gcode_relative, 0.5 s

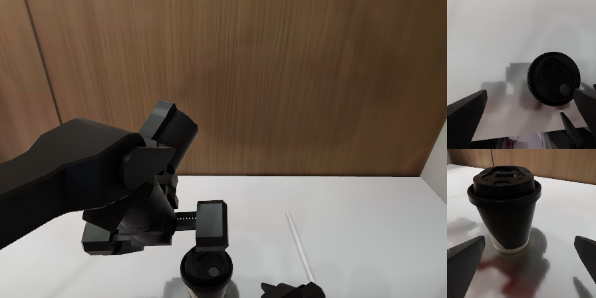R 319 -32 67, 80 51 -30, 53 -85 -3, 86. L 350 88 170, 39 -13 -91, -5 -99 12, 85. Camera 35 30 541, 84 -5 -53, -3 -100 4

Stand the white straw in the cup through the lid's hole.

T1 G91 G1 X16.9 Y-23.9 Z3.2 A-1.9 B4.9 C-5.6 S85.8
T2 G91 G1 X-7.8 Y15.1 Z2.4 A-0.5 B-5.6 C-5.5 S85.9
